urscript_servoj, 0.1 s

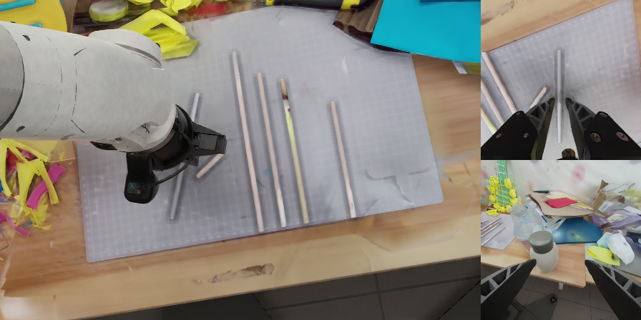R joints -127 -75 150 -122 7 30 73, 259 -410 164, 76 31 -57, 38 -93 1, 82. L joints 152 77 -97 -104 17 -16 -8, 356 202 19, 0 0 -100, 15 99 0, 19. Camera 147 -2 872, 23 15 -96, 3 -99 -14
servoj([-2.2223, -1.3044, 2.6243, -2.1242, 0.1213, 0.5242, 1.2715]) # right
rq_move(0) # right
servoj([2.6453, 1.3429, -1.6964, -1.8105, 0.2944, -0.2865, -0.1412]) # left
rq_move(195) # left

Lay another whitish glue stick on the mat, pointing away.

servoj([2.6621, 1.3442, -1.6984, -1.8002, 0.2970, -0.2800, -0.1390]) # left
rq_move(202) # left
